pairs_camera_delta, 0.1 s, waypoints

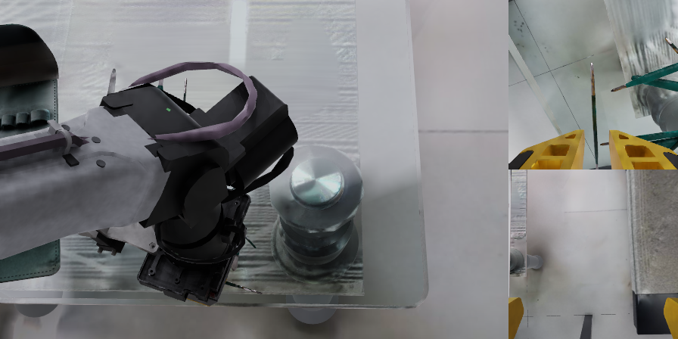R 390 -79 451, 7 -5 100, 100 3 -7, 94. L -45 96 713, 6 45 89, 34 -85 41, 15. Camera 696, -6 -44 -89

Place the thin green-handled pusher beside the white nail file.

R: position x=+0 y=+0 z=+0 rotation rx=+0.0 ry=+0.0 rz=+0.0 | L: position x=-2 y=+4 z=+5 rotation rx=+0.1 ry=+0.2 rz=+1.4 grip=+2
